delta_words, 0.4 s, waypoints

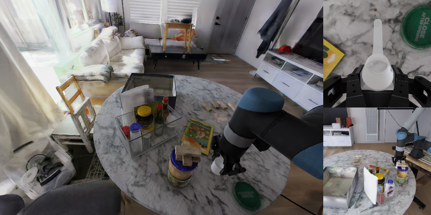R 235 444 239, 1 100 0, 25 -1 -97, 43. Camera 516, 4 63 78, 100 -6 0

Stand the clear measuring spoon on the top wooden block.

R left 18 up 147 near 2 cw 9 close 40
